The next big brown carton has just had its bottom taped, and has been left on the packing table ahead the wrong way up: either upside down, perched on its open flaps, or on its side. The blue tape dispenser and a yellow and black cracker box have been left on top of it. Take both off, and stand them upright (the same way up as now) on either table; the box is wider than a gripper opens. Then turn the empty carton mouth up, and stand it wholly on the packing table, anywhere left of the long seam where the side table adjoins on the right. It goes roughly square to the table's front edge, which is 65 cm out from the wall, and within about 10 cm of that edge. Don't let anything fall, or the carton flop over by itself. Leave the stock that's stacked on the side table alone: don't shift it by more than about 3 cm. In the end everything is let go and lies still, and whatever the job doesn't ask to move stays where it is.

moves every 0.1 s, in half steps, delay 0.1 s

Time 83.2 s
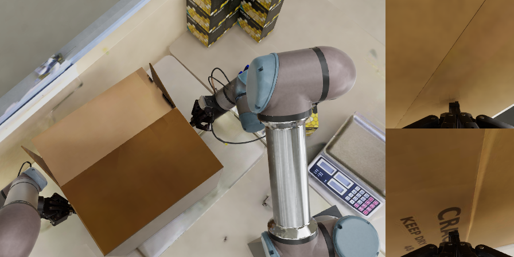C572 R499835363436573477472505596000 L404834289586550495526447419000

R495500493 L506498506
R496500495 L504498505
R496500495 L506498506
R496500495 L506496506
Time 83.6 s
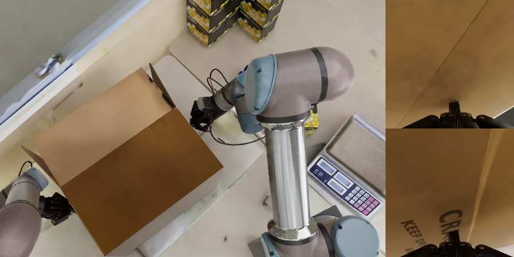C572 R499835363437574478472505596000 L405834289586550495526447419000

R496502495 L506496506
R496502495 L505496507
R496502495 L507496508
R496502495 L507498508
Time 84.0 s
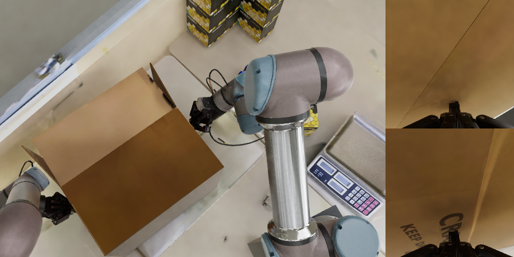C572 R498835362437574478472505596000 L405834290586550495526447419000

R497502494 L506498506
R498502495 L504498505
R500502496 L503498504
R500502496 L503498504
